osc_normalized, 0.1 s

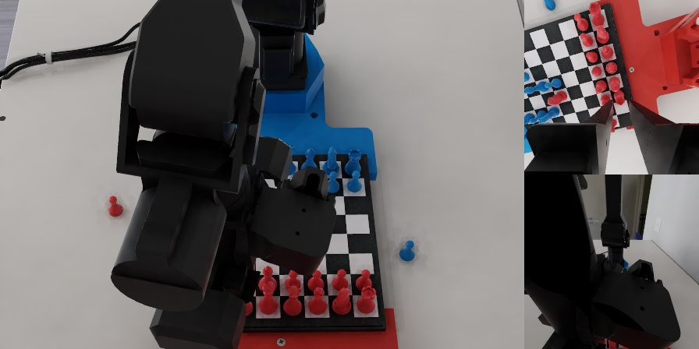R 267 -41 65, 3 14 -99, 96 -28 -1, 19. Camera 582 -33 659, -58 2 -81, 3 100 0

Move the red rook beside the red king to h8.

[0.000, 0.000, -0.019, 0.000, 0.000, 0.000, 0.57]
